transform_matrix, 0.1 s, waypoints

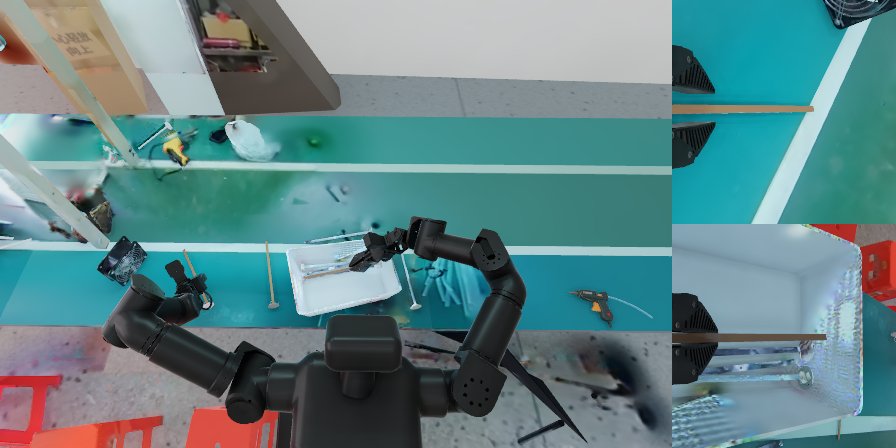R 451 -18 91, -14 62 -77, 97 23 0, 9. L 408 581 47, 48 32 -82, 54 -84 -1, 27. Camera -83 43 1318, 51 1 -86, 1 -100 0
right matrix: -0.179 0.973 -0.145 0.451 0.750 0.230 0.621 -0.018 0.637 0.002 -0.771 0.091; gripper: 0.009
left matrix: 0.687 0.543 0.482 0.408 0.440 -0.839 0.318 0.581 0.578 -0.007 -0.816 0.047; gripper: 0.027

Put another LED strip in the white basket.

right matrix: -0.166 0.977 -0.137 0.451 0.753 0.215 0.622 -0.018 0.637 0.001 -0.771 0.073; gripper: 0.000
left matrix: 0.686 0.545 0.482 0.408 0.442 -0.839 0.319 0.581 0.578 -0.006 -0.816 0.040; gripper: 0.028
